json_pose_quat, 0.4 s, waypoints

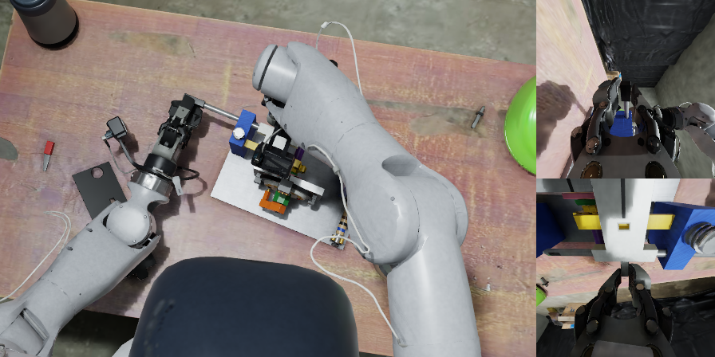R 483 -5 111, 0 0 -100, 24 97 0, 12. L 481 180 106, 97 -24 -1, 1 -1 100, 17. Camera 181 -15 1303, 15 2 -99, 15 -99 0
{"right": {"position": [0.483, -0.005, 0.111], "rotation": [0.002, 0.121, 0.993, -0.001], "gripper": 0.012}, "left": {"position": [0.481, 0.180, 0.106], "rotation": [0.551, 0.563, 0.435, 0.436], "gripper": 0.017}}

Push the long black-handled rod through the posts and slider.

{"right": {"rotation": [0.001, 0.120, 0.993, -0.001], "gripper": 0.000}, "left": {"position": [0.474, 0.153, 0.106], "rotation": [0.551, 0.564, 0.436, 0.433], "gripper": 0.000}}
